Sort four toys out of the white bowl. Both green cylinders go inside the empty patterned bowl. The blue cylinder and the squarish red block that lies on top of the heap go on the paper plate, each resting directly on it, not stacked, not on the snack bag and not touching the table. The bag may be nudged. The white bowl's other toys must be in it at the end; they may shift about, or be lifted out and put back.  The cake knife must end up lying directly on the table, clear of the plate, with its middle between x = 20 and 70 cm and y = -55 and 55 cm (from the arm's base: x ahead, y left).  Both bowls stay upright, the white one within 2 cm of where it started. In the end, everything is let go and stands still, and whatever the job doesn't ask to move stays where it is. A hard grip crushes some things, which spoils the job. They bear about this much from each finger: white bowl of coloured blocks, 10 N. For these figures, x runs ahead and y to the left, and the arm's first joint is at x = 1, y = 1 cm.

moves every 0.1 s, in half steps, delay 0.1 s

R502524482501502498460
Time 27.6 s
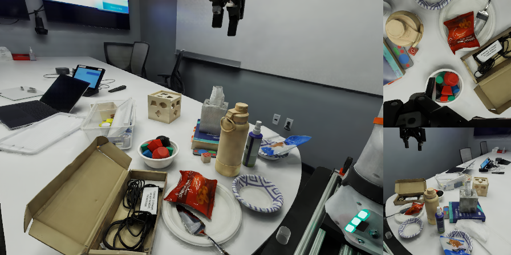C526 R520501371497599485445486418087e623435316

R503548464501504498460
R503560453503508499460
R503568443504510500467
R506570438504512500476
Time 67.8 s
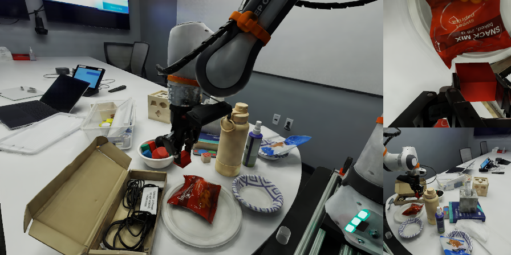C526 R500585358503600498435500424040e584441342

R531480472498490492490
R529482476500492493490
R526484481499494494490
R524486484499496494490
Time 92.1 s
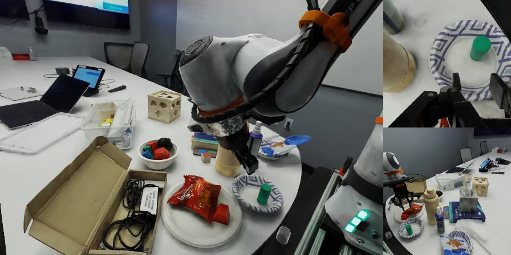C526 R545581350549584522530508405038e593437327

R415502523489514507500
R432504519490512505500
R429504524492512505500
R425506529494512506500
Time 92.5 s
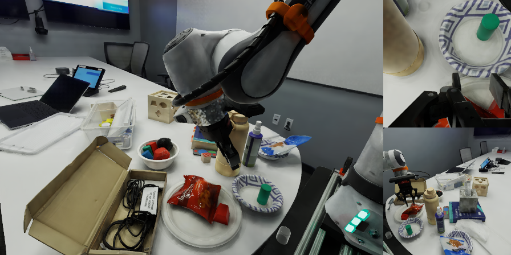C526 R535580353547587516524505403038e588438333

R414504536493514507500
R431504528494512506500
R429504531494512506500
R425504534496514507500
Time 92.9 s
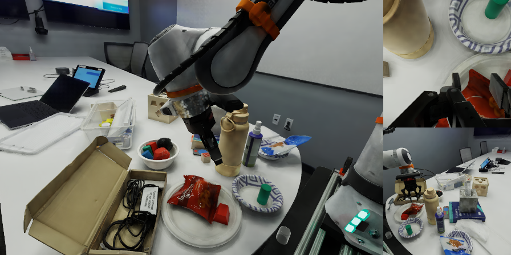C526 R525581357545589511518503402038e583441340

R415502539496514507500
R432502531497510505500
R430504534494510506500
R426504536496512507500
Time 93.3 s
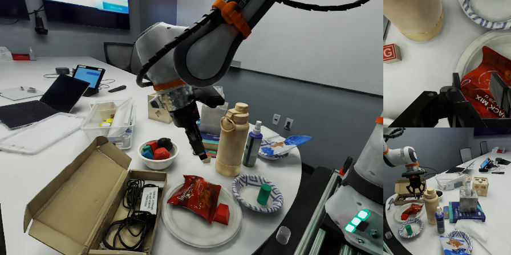C526 R514581363542590507511503401038e578444346

R414502543495514508500
R432500533496510507500
R428502536496510507500
R424502535496512507500
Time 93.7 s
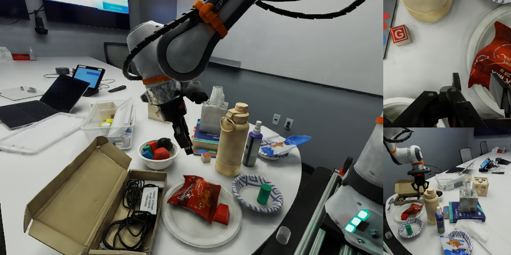C526 R505581369539592503505501400038e574449351

R414500541496514507500
R429500531496510507500
R424500531496510507500
R419500532496512507500
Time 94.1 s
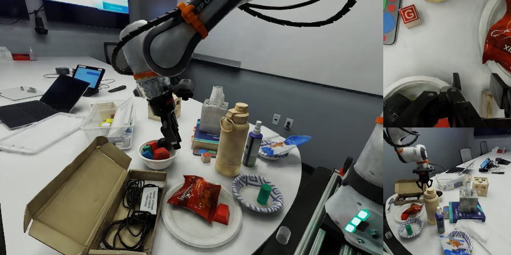C526 R495582375536593500499500400038e570453356

R409498537495514508500
R425498526496510507500
R424510524495510508500
R420520523493512507500
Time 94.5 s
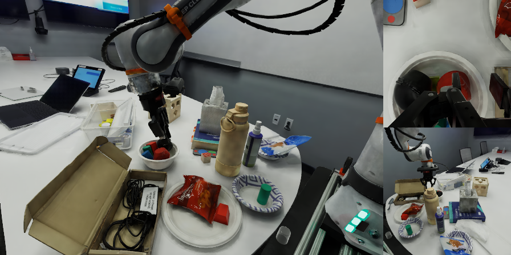C526 R486582381533594497492499400038e565459360

R417524524495514508500
R429518515493510507500
R448528503494508506500
R462532493494506506500
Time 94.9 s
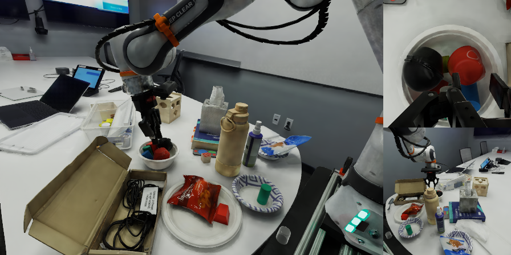C526 R477587386530595494487498401038e561466364

R470532488494506506500
R472530488496504507500
R471524489497504508500
R470520491497504508500
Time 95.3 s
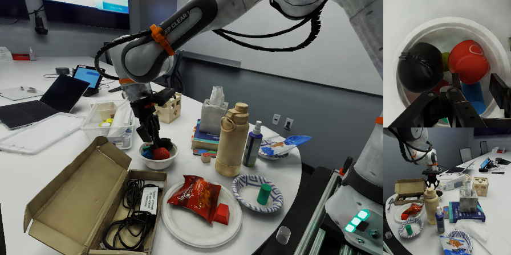C526 R476592386530595492484496401038e558470366

R470514491498504511500
R470514491498502511500
R470512491498502511500
R473512490499502509500
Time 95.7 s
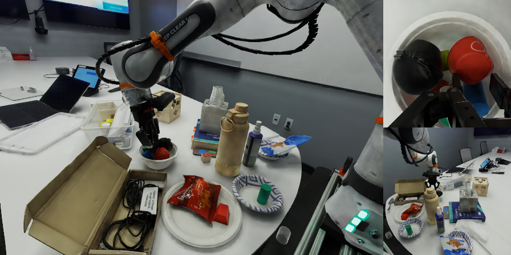C526 R476596386529595491483496402038e557472367

R475508491499502509500
R475502491499502509500
R474498493499500509500
R475494491499500509500
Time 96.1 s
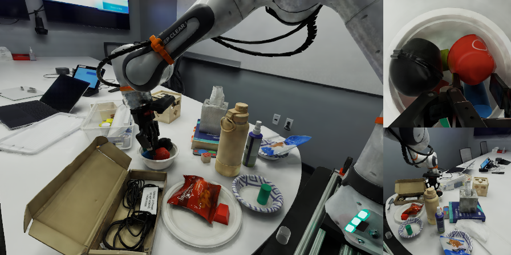C526 R476598386529595491482496402038e557473367

R475494491499500509500
R475494491497500508500
R481494493
R488494497
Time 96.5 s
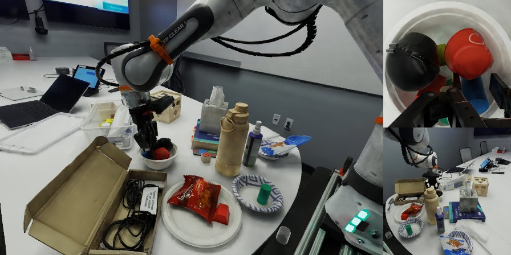C526 R473598385526596490481495402038e556473366

R496496500
R501496503
R503498502
R503496502
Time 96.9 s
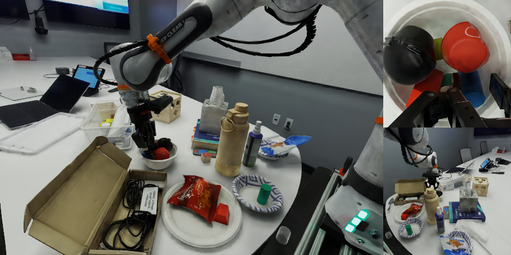C526 R472597385526596490481494402038e556473366

R503496499
R503496499
R503496499
R503496499
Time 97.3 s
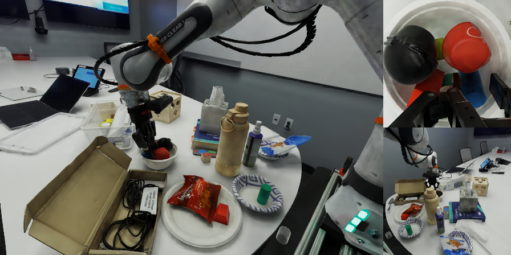C526 R472597385525596490482494402038e556473366

R503498499
R503498499
R504498498
R504500498
R504506498501500498500
R504512498
R502518497504502498500
R501524498
R498528499505502496500
R496530500505504496500
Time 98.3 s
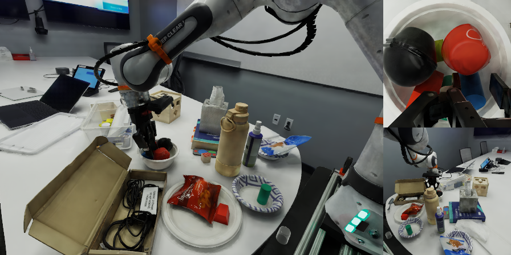C526 R473598385526596490482494402038e556473366

R493528500506504499500
R491522504506504499500
R491520504
R491518504
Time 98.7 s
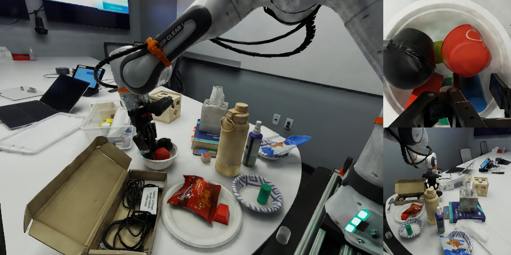C526 R473599384527596490483495402038e555473365

R491518504
R491518504
R491516504
R492514505
R494508506
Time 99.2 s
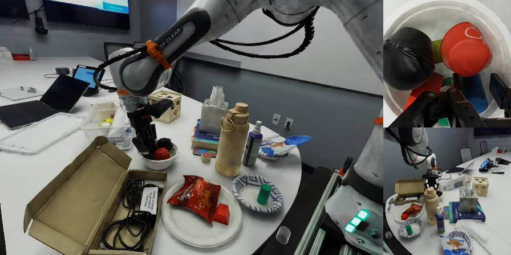C526 R473601384527596491481497402038e554474365

R494502506
R496498502
hold
hold
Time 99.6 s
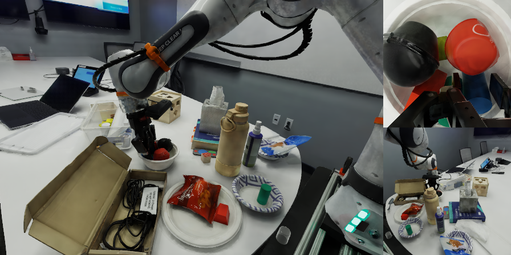C526 R472602385527596492481497402038e554475365

hold
hold
R500498500500500500461
R499500497500500500461
R499500497500500500464
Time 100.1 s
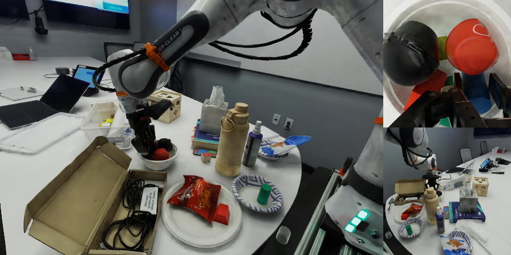C526 R472602385527596492481497402032e554475365

R499502497500500500472
R494484501498500499473
R490468505498500499473
R485446509
